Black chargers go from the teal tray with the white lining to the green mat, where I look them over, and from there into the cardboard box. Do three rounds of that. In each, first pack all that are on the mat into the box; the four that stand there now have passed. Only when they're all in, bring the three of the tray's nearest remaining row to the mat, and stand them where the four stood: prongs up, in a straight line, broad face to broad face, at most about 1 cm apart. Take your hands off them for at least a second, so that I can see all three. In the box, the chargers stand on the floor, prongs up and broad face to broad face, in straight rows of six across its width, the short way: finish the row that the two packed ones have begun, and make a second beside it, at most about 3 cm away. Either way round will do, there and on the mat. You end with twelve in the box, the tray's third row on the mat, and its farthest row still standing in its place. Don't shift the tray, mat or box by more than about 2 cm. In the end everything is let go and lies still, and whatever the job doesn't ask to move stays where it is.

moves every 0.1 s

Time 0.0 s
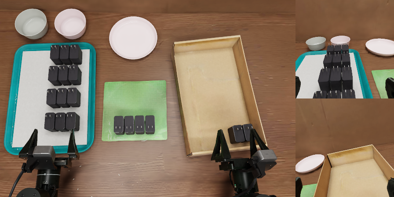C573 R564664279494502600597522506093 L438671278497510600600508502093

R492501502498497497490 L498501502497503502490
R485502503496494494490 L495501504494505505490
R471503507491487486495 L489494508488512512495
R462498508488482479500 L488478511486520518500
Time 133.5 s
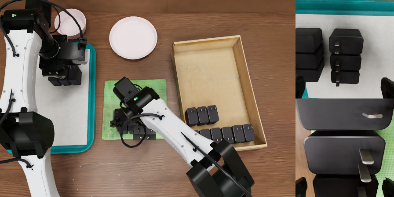C573 R501707291502600500499500600082 L434686335498600504504504400082

R498500500
R498499500
R497499500
R497499500
R498499500
R498499500
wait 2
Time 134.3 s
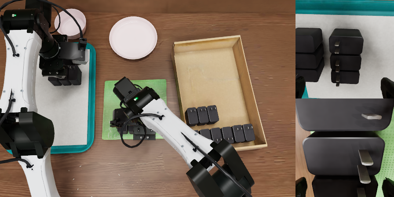C573 R501707291501600500499500600082 L434686335498600504504504400082

R496493501501499501460
R493488503502499503460
R493488503502499503479
R493488503503499503485
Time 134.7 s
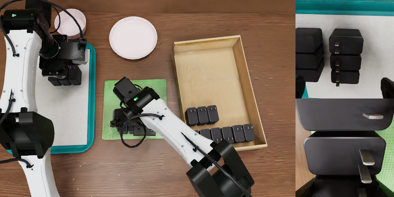C573 R501707291501600500499500600056 L434686335498600504504504400082

R493488503503499503485
R494488503503499503485
R497476506503500503490
R501463509504501504490
R510440511505500504490
R517419512506499505490
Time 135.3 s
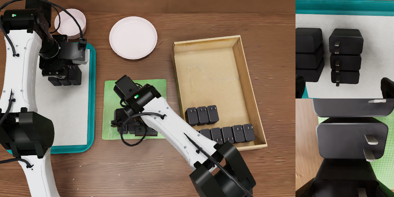C573 R504701289504600497500503600056 L434686335498600504504504400082

R535411518508497507490
R548414522510495508490
R568442519508493505490
R577467516506490503490
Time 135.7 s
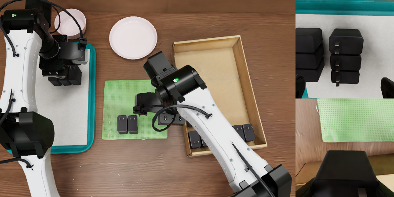C573 R523679295500600503502497600056 L434686335498600504504504400082

R585486512503489501490
R587495509500487499490
R582501510499487499490
R578505511498486500490
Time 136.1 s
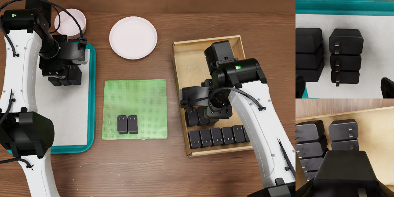C573 R553679299501600500499500600056 L434686335498600504504504400082

R563510508499487501490
R550517507499488501490
R528522501498489501490
R512522498497491501490
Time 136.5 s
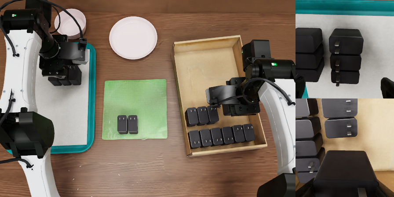C573 R569684302502600502493499600056 L434686335498600504504504400082

R503514496497493501490
R501507497498496501490
R501504497498497501490
R501504497
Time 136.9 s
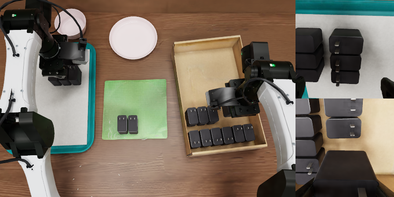C573 R569686302502600501490499599056 L434686335498600504504504400082

R501504497
R501504497
R501503498
R500502499
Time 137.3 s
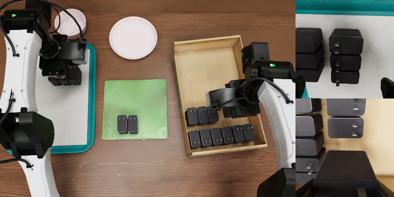C573 R569686302502600500488501599056 L434686335498600504504504400082

hold
hold
hold
R500507500
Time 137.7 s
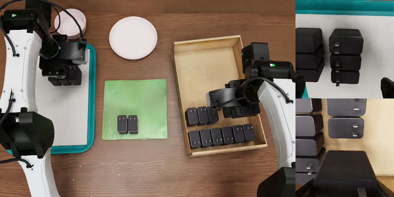C573 R569687302501600499488501599056 L434686335498600504504504400082

R501514501
R496531500500499501490
R490544499500497501490
R489545496498498501490
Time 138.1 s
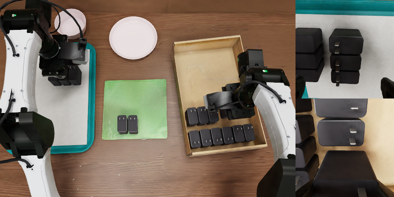C573 R569698302501600501488499599056 L434686335498600504504504400082

R490540495497498500490
R494525497499500500490
R499515499500502500490
R501506500
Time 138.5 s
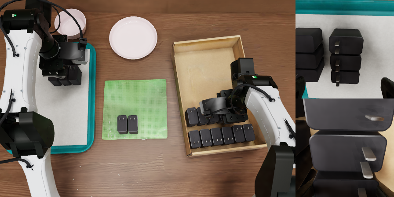C573 R569707301500600499487501599056 L434686335498600504504504400082

R500502501
hold
hold
hold
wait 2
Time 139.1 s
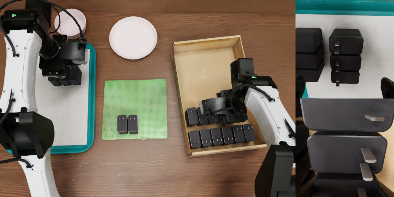C573 R569707301500600499487501599056 L434686335498600504504504400082

hold
R499491506503501500514
R499482511507500500512
R498472511507499500508
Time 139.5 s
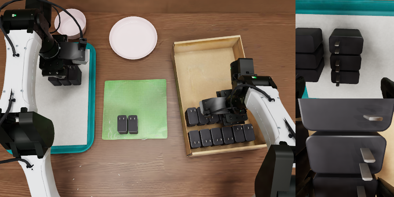C573 R569707301500600499488501599067 L434686335498600504504504400082

R496462511507499500500
R489440511508498500500
R483423510509498500500
R457432506510499501500
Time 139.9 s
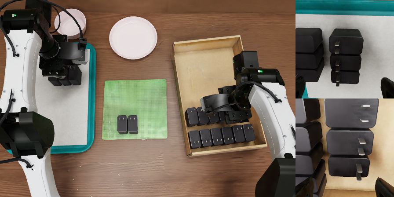C573 R566693301500600499487501599067 L434686335498600504504504400082

R435450502510500501500
R419477493504503501516
R416494489500507501516
R417496489500510501508
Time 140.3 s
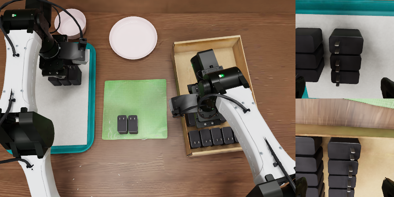C573 R539687298500600502484498599082 L434686335498600504504504400082

R417498489500511500500
R417496488501511500500
R416494489502511501500
R420493490502511501500
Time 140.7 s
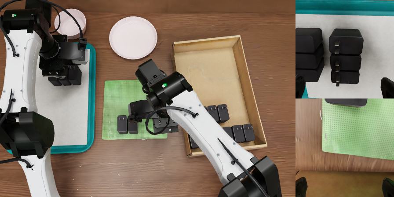C573 R511688293500600500489500599082 L434686335498600504504504400082

R424494491502510501500
R438502494502509501500
R449510497503507502500
R476516501501507500500
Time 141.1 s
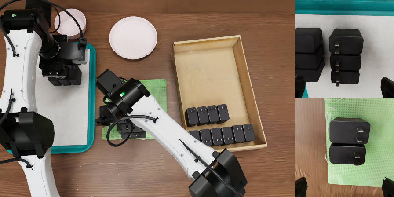C573 R492692290500600500495500600082 L434686335498600504504504400082

R495518505500507499500
R502510506501505499500
R504506502500503498500
R505504501
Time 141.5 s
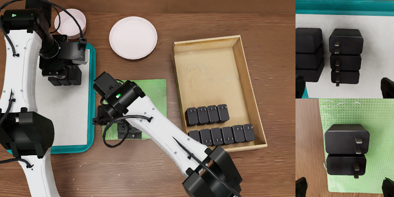C573 R490695290499600500499500600082 L434686335498600504504504400082

R504503502
R504503502
R504503502
R504503502
R503503502
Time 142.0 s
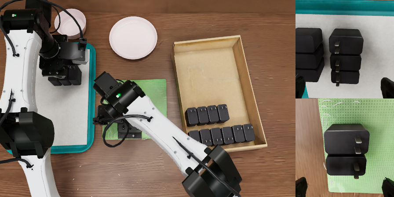C573 R491695290500600500500500600082 L434686335498600504504504400082

R502502502
R501500502
R501499502
R501499502
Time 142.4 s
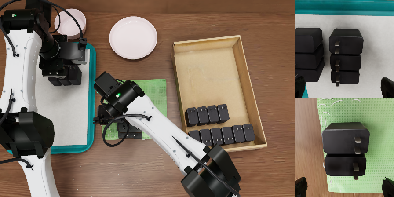C573 R491696291501600500500500600082 L434686335498600504504504400082

hold
hold
hold
hold
R499506500500498501500
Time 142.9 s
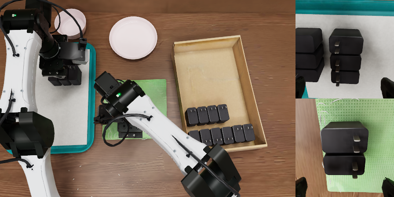C573 R491696291501600500500500600082 L434686335498600504504504400082

R500513499
R501523498
R502530496
R502525497
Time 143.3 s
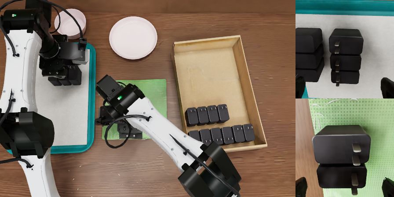C573 R491702291500600501500499600082 L434686335498600504504504400082

R503520496499498499500
R502512497
R501506497
R501503498
